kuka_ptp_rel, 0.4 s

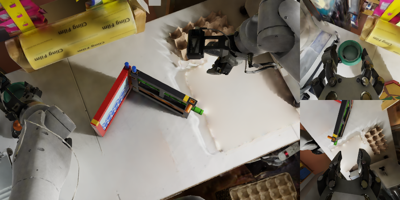R joints 69 -44 -54 -82 37 -43 70, 469 -288 257, 20 34 -92, 87 -49 1, 49. L joints 120 95 -101 -91 -115 27 12, 618 236 185, 74 35 -58, 43 -90 0, 69. Camera 200 2 1063, 28 -12 -95, -39 -92 0

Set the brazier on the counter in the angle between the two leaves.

R: PTP_REL {A1 2.09, A2 3.04, A3 -0.78, A4 -0.08, A5 -0.33, A6 -1.03, A7 0.95}
R: GRIP(50.0)
L: PTP_REL {A1 -3.97, A2 -0.20, A3 -1.07, A4 -4.73, A5 1.96, A6 -2.54, A7 0.10}
L: GRIP(54.5)
